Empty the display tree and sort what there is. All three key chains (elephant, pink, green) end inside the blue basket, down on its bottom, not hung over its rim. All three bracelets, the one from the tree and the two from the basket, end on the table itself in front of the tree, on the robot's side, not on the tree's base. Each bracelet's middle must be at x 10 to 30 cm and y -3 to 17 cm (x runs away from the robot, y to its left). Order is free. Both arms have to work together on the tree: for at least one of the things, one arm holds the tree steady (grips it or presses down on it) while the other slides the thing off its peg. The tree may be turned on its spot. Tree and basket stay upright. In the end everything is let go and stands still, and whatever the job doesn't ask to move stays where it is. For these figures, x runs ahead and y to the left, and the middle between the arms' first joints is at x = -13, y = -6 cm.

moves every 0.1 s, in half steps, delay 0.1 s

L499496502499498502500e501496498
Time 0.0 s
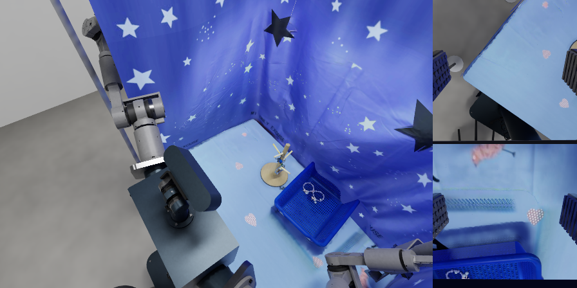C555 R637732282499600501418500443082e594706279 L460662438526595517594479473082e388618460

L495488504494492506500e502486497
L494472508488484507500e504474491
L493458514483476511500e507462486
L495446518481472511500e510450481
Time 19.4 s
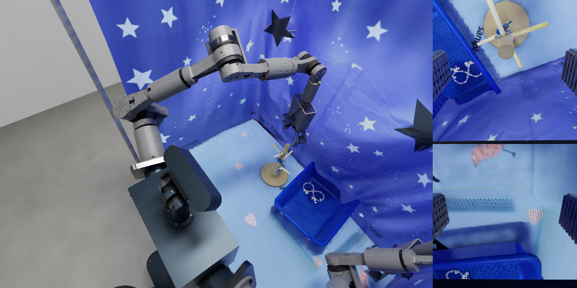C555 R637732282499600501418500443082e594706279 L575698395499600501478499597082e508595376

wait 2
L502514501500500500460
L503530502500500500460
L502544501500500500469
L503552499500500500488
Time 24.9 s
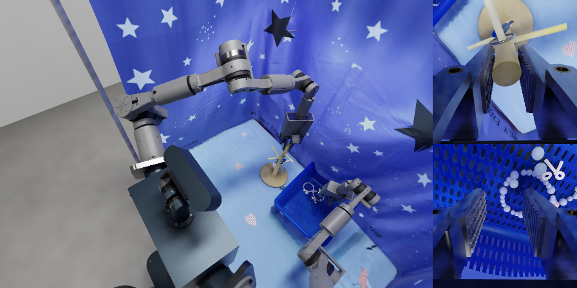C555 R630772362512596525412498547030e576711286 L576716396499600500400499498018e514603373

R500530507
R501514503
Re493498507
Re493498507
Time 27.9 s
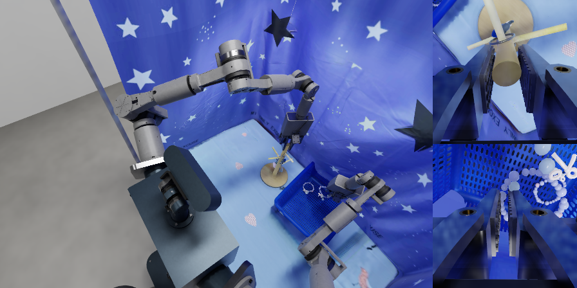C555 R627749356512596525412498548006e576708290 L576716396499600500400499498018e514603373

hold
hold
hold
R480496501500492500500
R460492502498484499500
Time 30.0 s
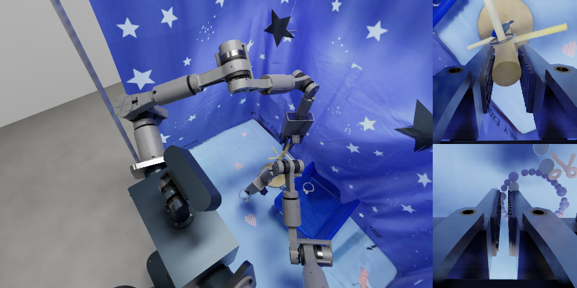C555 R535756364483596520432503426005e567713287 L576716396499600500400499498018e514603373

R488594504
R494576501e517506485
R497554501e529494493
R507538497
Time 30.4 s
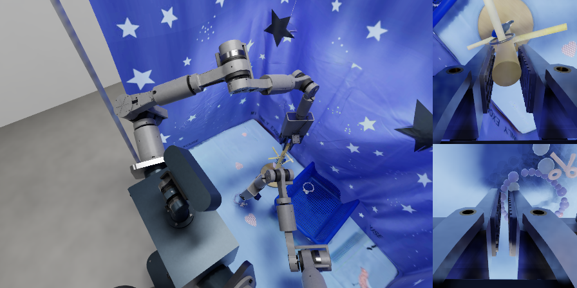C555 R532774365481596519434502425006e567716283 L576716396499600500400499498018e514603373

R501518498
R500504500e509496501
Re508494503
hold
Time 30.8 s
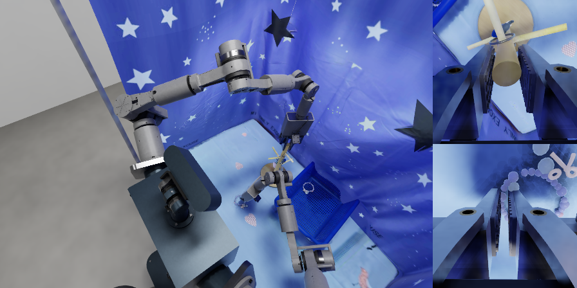C555 R533777365482596519434502425006e570716282 L576716396499600500400499498018e514603373

hold
hold
R501500498500500500535
R500500500500500500535
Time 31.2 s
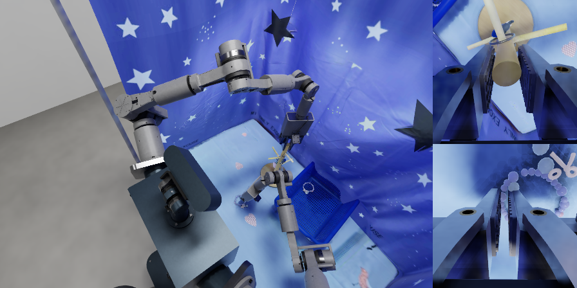C555 R533777365482596519434502425009e570716282 L576716396499600500400499498018e514603373

R500500500500500500528
R500500500500500500509
hold
hold
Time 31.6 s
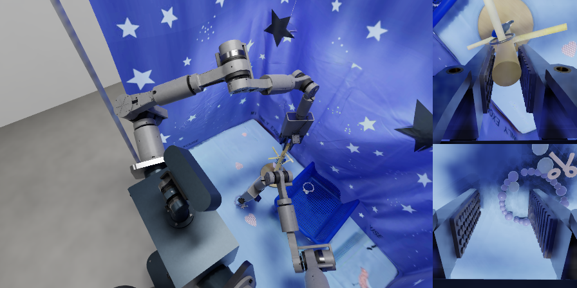C555 R533778365482596519434502425039e570716282 L576716396499600500400499498018e514603373

hold
R502482497
R506466492
R511438491506506502500
R516418487511510505500e549488487
R526400486516516508500e556494477
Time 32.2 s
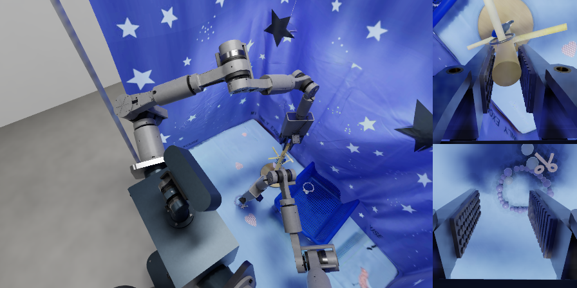C555 R534768363481596521432503427039e573715281 L576716396499600500400499498018e514603373

R540390486521520509500
R554394498523520513500
R571404509523520513500
R586412519522520514500e519510474
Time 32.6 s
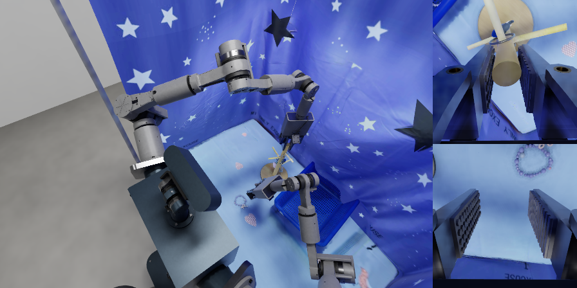C555 R543745362477589539422507437039e583715276 L576716396499600500400499498018e514603373

R593418523521520516500e512510479
R594424524521520516500
R594424524521518516500
R593424523521520516500
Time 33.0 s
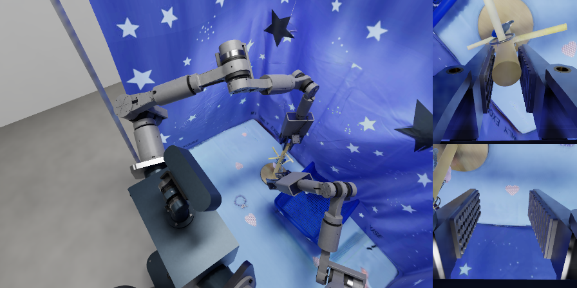C555 R562727367474579555413506451039e588715272 L576716396499600500400499498018e514603373

R591426522519520515500e508496498
R574442522516516513500e498498506
R557456526514512512500
R534484532510508507500
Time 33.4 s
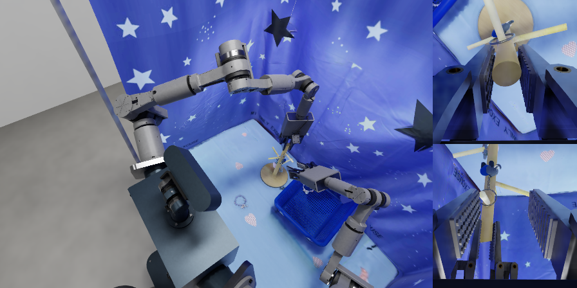C555 R579713372474568569407502463039e591714271 L576716396499600500400499498018e514603373

R517508540507506504500
R500520536
R492524531
R493514517
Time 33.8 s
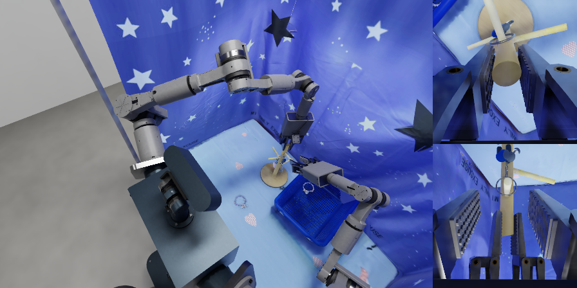C555 R583714380475564573406501467039e589715272 L576716396499600500400499498018e514603373

R498504503
hold
hold
hold
R495508511500500500519
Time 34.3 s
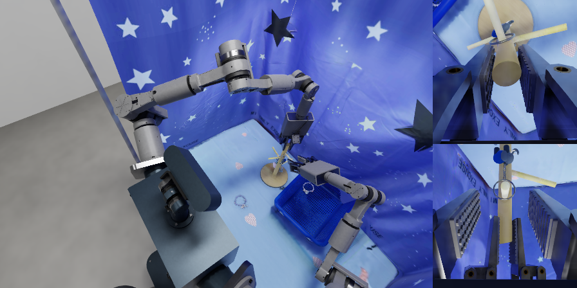C555 R582716381474564572406500466039e588715273 L576716396499600500400499498018e514603373

R491518521500500500519
R486532536500500500514
R482540546
R480538544e499496504
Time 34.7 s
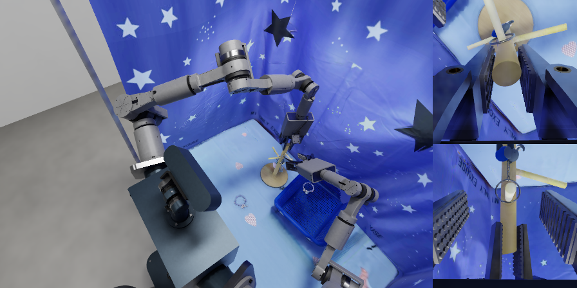C555 R580720387475564573406501467057e585716274 L576716396499600500400499498018e514603373

R483536539e509492501
R492528526
R492518519
R495508511
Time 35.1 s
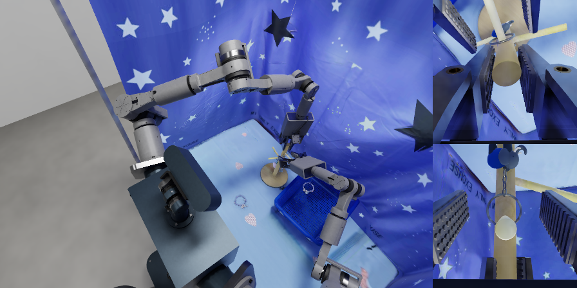C555 R577727394475564572406500467057e585715275 L576716396499600500400499498018e514603373

R498502503e511494498
Re513494494
hold
hold
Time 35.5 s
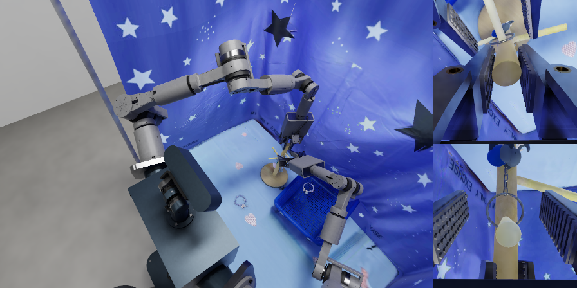C555 R577728395475564572406501466057e586715275 L576716396499600500400499498018e514603373

R500500500500500500493
R500500500500500500493
R500500500500500500487
R500500500500500500487e519492493
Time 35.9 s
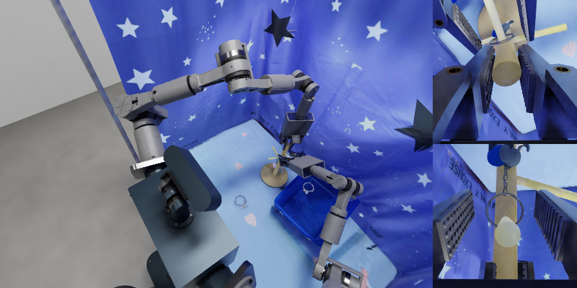C555 R577728395475564572406501466048e586715274 L576716396499600500400499498018e514603373

R500502500500500500487e523490491
R503502499498500499487
R500500500500500500487
R500500500500500500487
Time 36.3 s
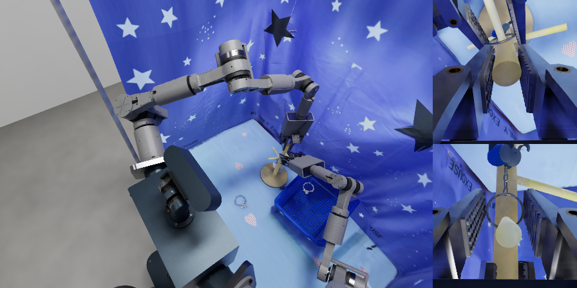C555 R577728395475564572406501466029e589714274 L576716396499600500400499498018e514603373

R500502500500500500487
R500500500500500500493
R503488488500500500495
R508476477500500500495
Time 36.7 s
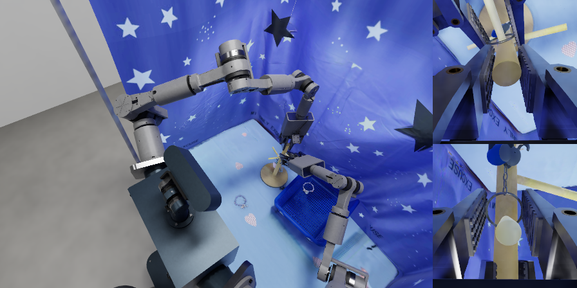C555 R577727394475564572406501466028e589713273 L576716396499600500400499498018e514603373

R518474459500500500507
R523476443
R526482438
R524482439498500499500
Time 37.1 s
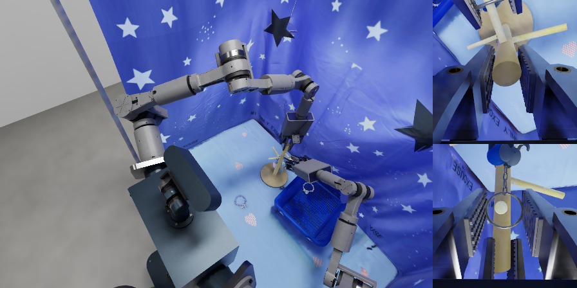C555 R579722385474565572406501465028e593714269 L576716396499600500400499498018e514603373

R525502437486498493500e506500494
R529518435477498487500e505490511
R530532426468496486500
R538546410460494481500
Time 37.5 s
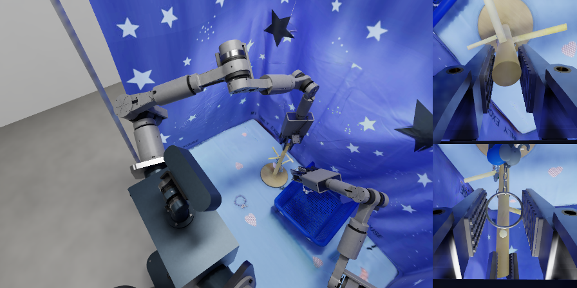C555 R585725370477575562407501464028e596713267 L576716396499600500400499498018e514603373

R539566416455494477500e514476514
R532584426454492479500e497486522
R521592435453492484500
R525598437454492482500
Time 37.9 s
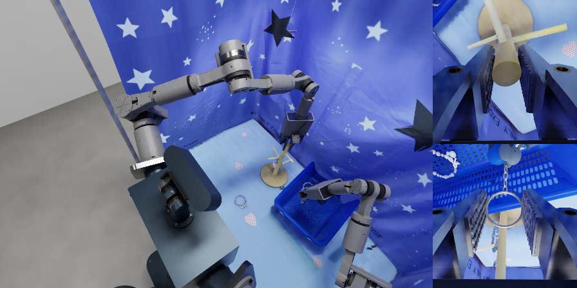C555 R593740353487594533409502459028e600708269 L576716396499600500400499498018e514603373

R518596452462494485500
R512596464470496487500e474512514
R498586492484496495500e465524510
R486580514
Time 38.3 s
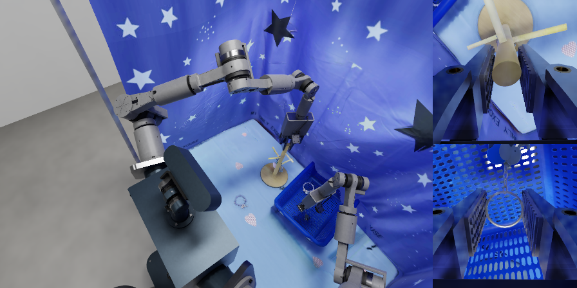C555 R597760344497600508411501455028e598708271 L576716396499600500400499498018e514603373

R484568521
R483556522
R487540520
R491534511
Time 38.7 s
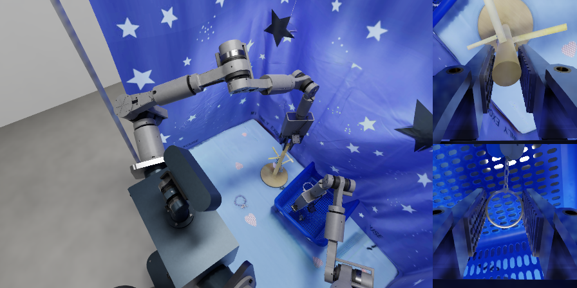C555 R594773349497600508411501454028e592711273 L576716396499600500400499498018e514603373

R495520504
R497506501
hold
hold
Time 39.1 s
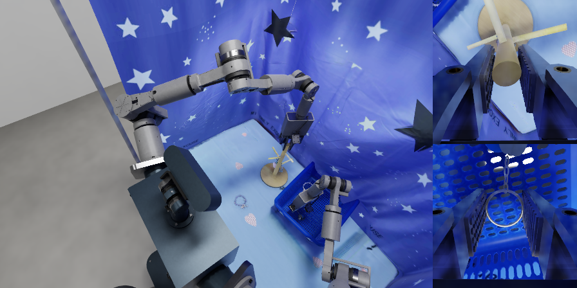C555 R593776350497600507411501454028e591712274 L576716396499600500400499498018e514603373

R498500499498500499518 L500498500500510500500
R499500497498500499518 L500496500500520500500
R500500500500500500515 L501496498500532500500
L500496500500542500500
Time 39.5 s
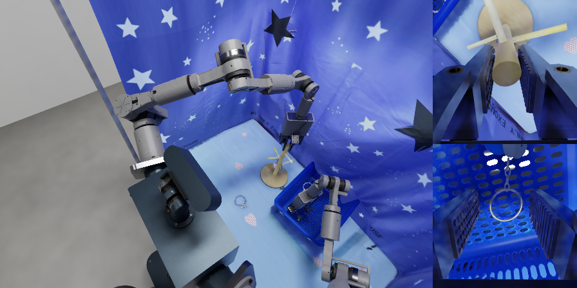C555 R593777350497600506411500454043e591711274 L576716395499600500400499508018e513603374

L500498500500548500500
Re512492496 L500500500500550500500
R501484498e517488499 L500500500500552500500e498490525
R505466496 L499500502500556500500e497490527
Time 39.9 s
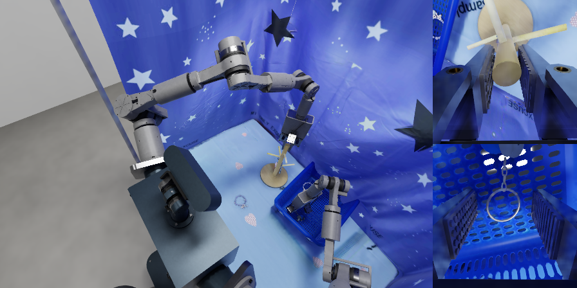C555 R592777349497600506411500454044e592711273 L576716396499600501410498544018e513602376

R502440501504508501500 L501498498498556499500
R502422501507514500500 L501498498500556500500
R505406503512522501500 L500500500500556500500
R504398505513530502500 L500500500500556500500
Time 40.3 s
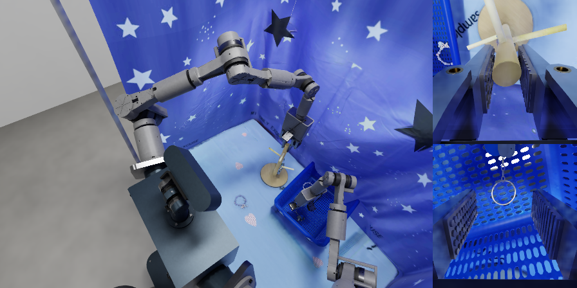C555 R593764348497600509408501461044e594709274 L576716395499600501438499578018e513600381

R516416515513530502500e481502521 L500500500500554500500
R528436526513528502500e471504526 L500500500500552500500
R540464541516530505500 L500500500500548500500
R560484551516532505500 L500502500499546502500
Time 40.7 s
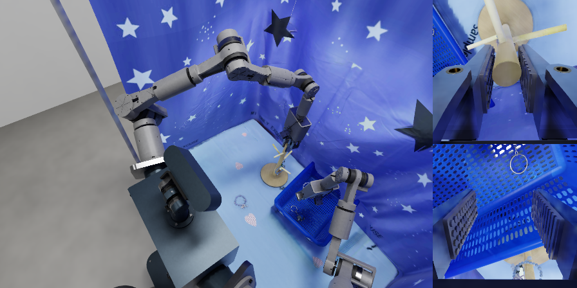C555 R598747353499598520401502483044e592708278 L576716396499600501474499597018e513599383

R565502550512528503500 L500504500499534502500
R563510546511524502500e473498526 L502504501500522500500
R547510534507518504500e469502525 L500504500500512500500
R523508527506512506500
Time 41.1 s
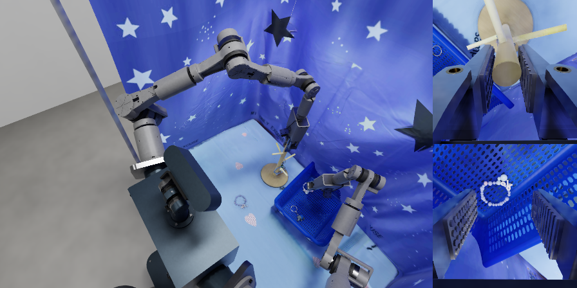C555 R611747363502596529400501504044e590707281 L576716396499600501496499600018e513599385

R513504513
R502500504
hold
hold
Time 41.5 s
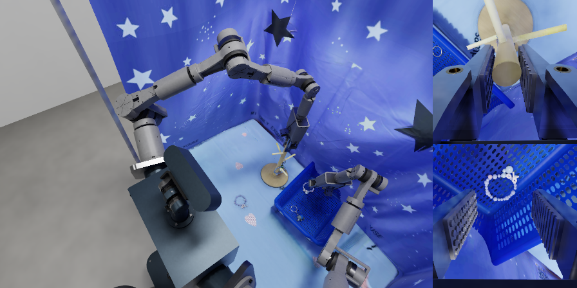C555 R613748365501595530400499507044e588706282 L576716396499600501497499600018e513599386

hold
R506514506500508500488
R511528512500516500488
R516552520497530501491
R521568526496540502500e449504531
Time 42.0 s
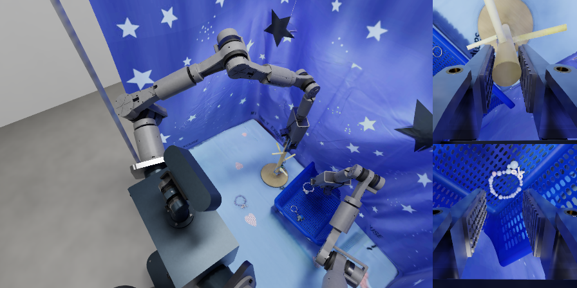C555 R616752368505595530401500517029e586706284 L576716396499600501497499600018e513599386

R519580529497540505500e440498540
R516584534497542505500
R510572525498526503500
R495554523501510503500
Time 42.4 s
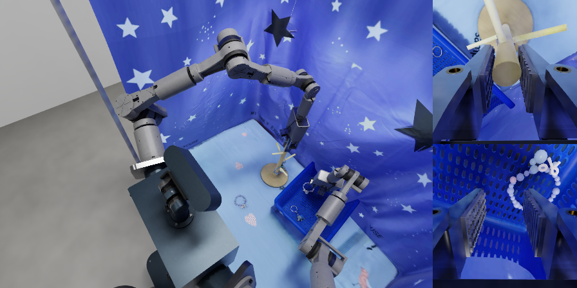C555 R621769373511596525411499545031e575705291 L576716396499600501497499600018e513599386

R501540513
R499530509
R501514503
R500504500
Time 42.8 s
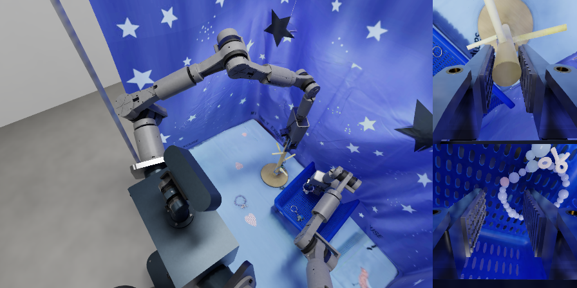C555 R622777376512596525412498548031e573704294 L576716396499600501497499600018e513599386

hold
hold
R500500500500500500495
R500500500500500500495
R500500500500500500495
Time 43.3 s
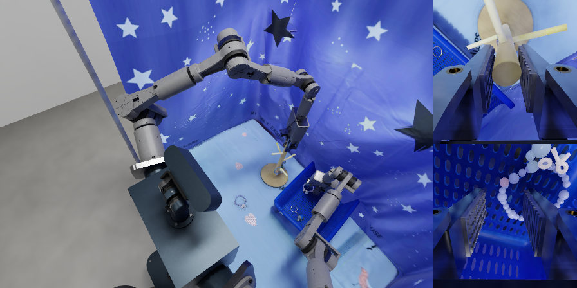C555 R622777376512596525412499548028e573704294 L576716396499600501497499600018e513599386

R500500500500500500490
R498500499500500500490
R498500499500500500490
R500500500500500500493e490496508
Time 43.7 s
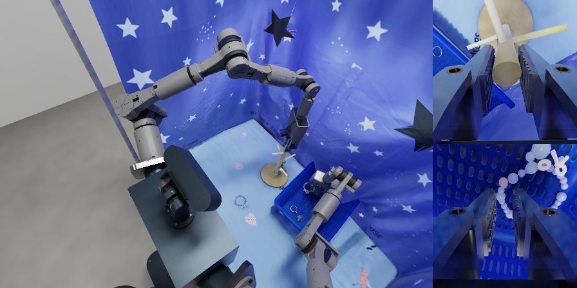C555 R622777376512596525412499548013e572703294 L576716396499600501497499600018e513599386

R500500500500500500494e490496508
R499500502500500500495
R500500500500500500495
R500500500500500500495
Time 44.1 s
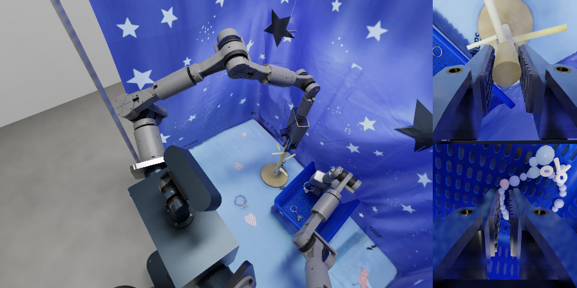C555 R622777376512596525413498549007e571703295 L576716396499600501497499600018e513599386

R500500500500500500495
R499484494500500500505
R498468492
R496442488
R491424482
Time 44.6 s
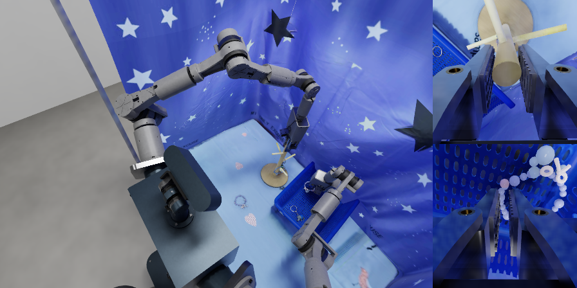C555 R621772375511596525413498549007e571704295 L576716396499600501497499600018e513599386

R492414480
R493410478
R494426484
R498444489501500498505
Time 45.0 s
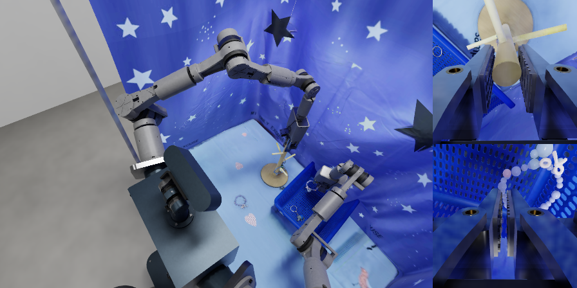C555 R619755370511596524413498549002e570703295 L576716396499600501497499600018e513599386

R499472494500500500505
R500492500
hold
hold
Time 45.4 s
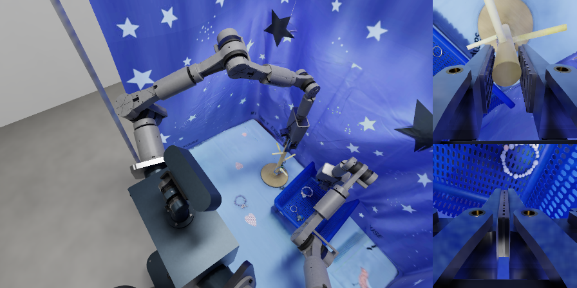C555 R618749369511596525413498549000e570702296 L576716396499600501497499600018e513599386

hold
R501514498497500501532
R498530499493500503532
R498554499489500505526
R499570497488500507508
R499578497488500507500
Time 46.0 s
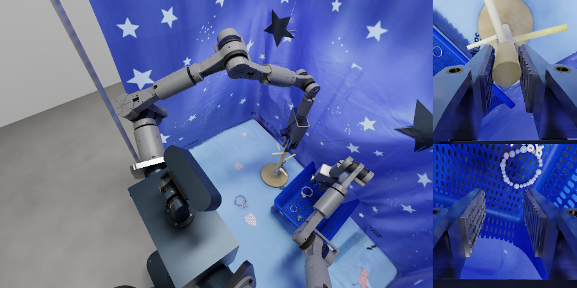C555 R618758369509598519412498548031e571701297 L576716396499600501497499600018e513599386

R501580498487500506500
R500564500491500503500e502482511
R501546503e497490508
R499534504
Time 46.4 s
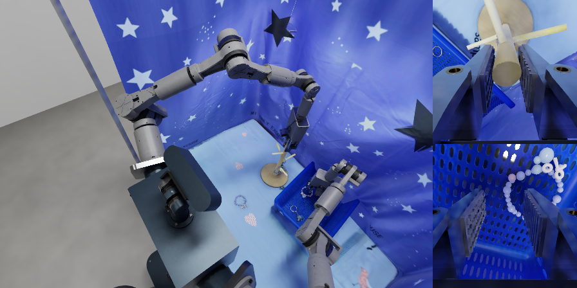C555 R619773369506599512413500549031e573698298 L576716396499600501497499600018e513599386

R499528502
R501514503
hold
hold
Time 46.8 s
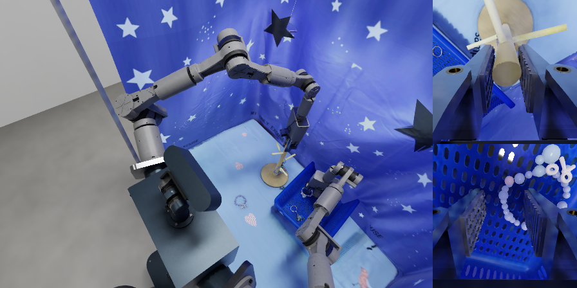C555 R618777370506599512413499549031e573698298 L576716396499600501497499600018e513599386

hold
hold
R500500500500500500495
R500500500500500500495
R500500500500500500495
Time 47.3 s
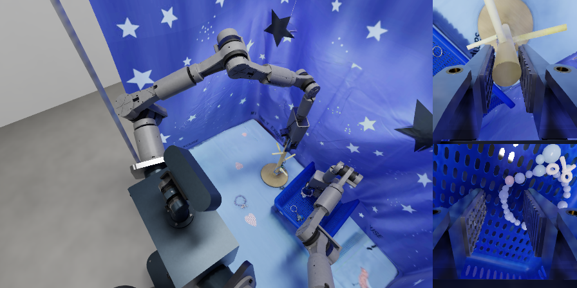C555 R619777370506599512413500549028e573697298 L576716396499600501497499600018e513599386

R500500500500500500490
R500500500500500500490
R500500500500500500490
R500500500500500500493
